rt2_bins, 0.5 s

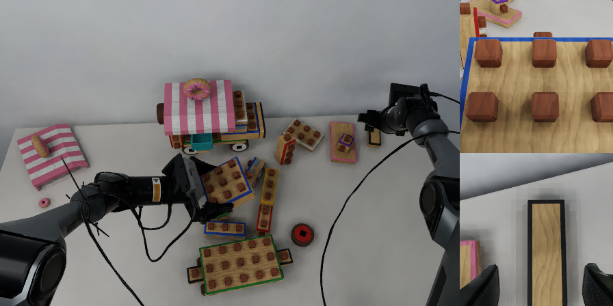R 552 -409 62, 48 -12 -87, -25 -97 0, 52. L 351 19 134, 18 -90 -39, -96 -25 13, 95. Camera 14 15 800, 54 -3 -84, -5 -100 0

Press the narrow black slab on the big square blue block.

0 131 126 121 128 128 128 124 128 128 128 128 128 128 115
